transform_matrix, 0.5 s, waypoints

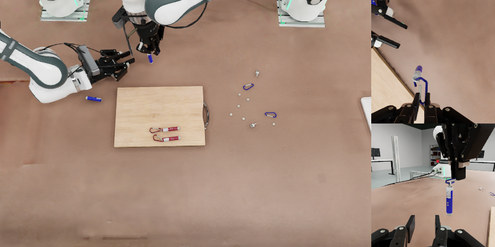R 297 -192 85, -53 84 -15, 85 53 0, 34. L 307 -86 149, 6 14 -99, -83 55 3, 12. Camera 872 23 1030, -32 0 -95, -1 100 0
right matrix: -0.079 0.847 -0.526 0.297 0.126 0.532 0.837 -0.192 0.989 -0.001 -0.149 0.085; gripper: 0.034
left matrix: -0.550 -0.833 0.057 0.307 -0.822 0.552 0.143 -0.086 -0.151 0.032 -0.988 0.149; gripper: 0.012

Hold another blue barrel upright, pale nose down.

right matrix: -0.182 0.905 -0.384 0.299 0.397 0.425 0.813 -0.213 0.899 -0.004 -0.437 0.088
left matrix: -0.114 -0.993 0.021 0.359 -0.971 0.115 0.210 -0.064 -0.211 0.004 -0.977 0.154; gripper: 0.000
